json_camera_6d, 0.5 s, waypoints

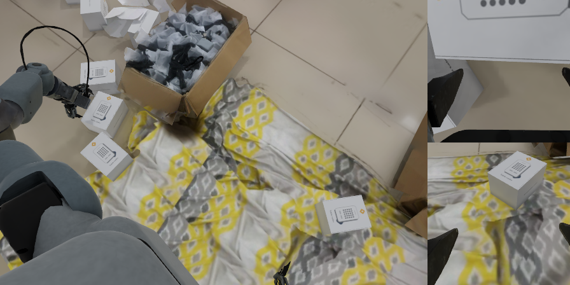R 263 378 874, 50 -39 77, 79 58 -21, 101. L -515 -151 1241, 14 16 98, -37 92 -10, 97. Camera 1181, 0 -36 -93
{"right": {"position": [0.263, 0.378, 0.874], "rotation": [0.360, -0.716, -0.598, 0.789, 0.575, -0.214], "gripper": 0.101}, "left": {"position": [-0.515, -0.151, 1.241], "rotation": [0.917, 0.353, -0.186, -0.374, 0.922, -0.097], "gripper": 0.097}}

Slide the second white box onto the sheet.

{"right": {"position": [0.264, 0.378, 0.873], "rotation": [0.359, -0.717, -0.598, 0.790, 0.575, -0.215], "gripper": 0.101}, "left": {"position": [-0.483, -0.136, 1.250], "rotation": [0.908, 0.368, -0.202, -0.391, 0.916, -0.091], "gripper": 0.096}}
